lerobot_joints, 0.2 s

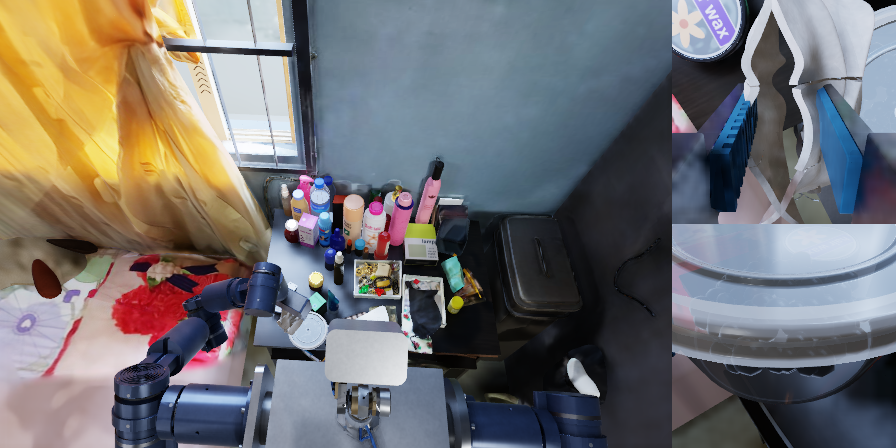R joints 106 -93 2 93 -30 -46 -128, 269 109 79, 52 75 -42, 82 -57 0, 91. L joints -130 -91 157 -123 -42 127 -67, 326 192 157, 10 -6 -99, -43 -90 1, 24. Camera -103 36 1265, 55 3 -83, 6 -100 1
{"right_j1.pos": 106.5, "right_j2.pos": -93.2, "right_j3.pos": 1.6, "right_j4.pos": 92.8, "right_j5.pos": -29.8, "right_j6.pos": -46.0, "right_j7.pos": -127.9, "right_grip.pos": 99, "left_j1.pos": -129.9, "left_j2.pos": -91.1, "left_j3.pos": 156.7, "left_j4.pos": -122.9, "left_j5.pos": -41.8, "left_j6.pos": 127.3, "left_j7.pos": -67.1, "left_grip.pos": 26}

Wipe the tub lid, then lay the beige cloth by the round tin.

{"right_j1.pos": 101.5, "right_j2.pos": -88.5, "right_j3.pos": 3.0, "right_j4.pos": 99.3, "right_j5.pos": -36.2, "right_j6.pos": -49.6, "right_j7.pos": -126.4, "right_grip.pos": 55, "left_j1.pos": -129.6, "left_j2.pos": -92.9, "left_j3.pos": 158.6, "left_j4.pos": -122.8, "left_j5.pos": -40.8, "left_j6.pos": 128.5, "left_j7.pos": -78.0, "left_grip.pos": 0}
